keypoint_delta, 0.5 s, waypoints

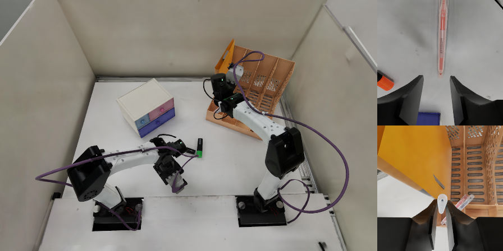R 168 722 650, 25 39 89, 91 20 -35, 10. L -87 909 325, 11 99 -7, -79 4 -61, 41. Camera 969, 1 85 52, 100 -1 0

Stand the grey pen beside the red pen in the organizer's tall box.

R498504501514503494495499500 L499506502486498496494502500
